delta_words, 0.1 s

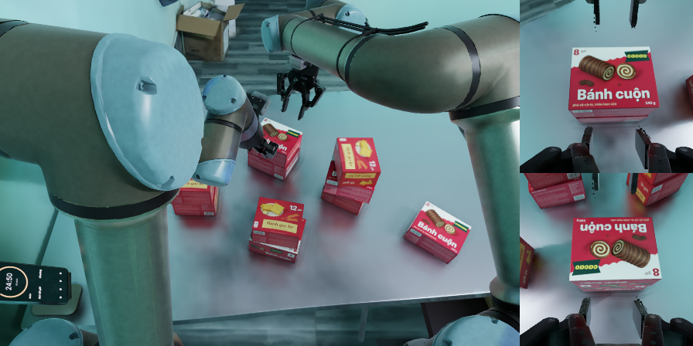R 96 746 791, -21 90 -37, -86 1 51, 48. L 0 741 641, 22 91 36, 86 0 -52, 48. Camera 884, 0 79 61, 100 0 0

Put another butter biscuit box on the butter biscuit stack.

R right 2 up 19 away 7 tipaway 0 open 1 L left 3 up 15 near 7 tipaway 0
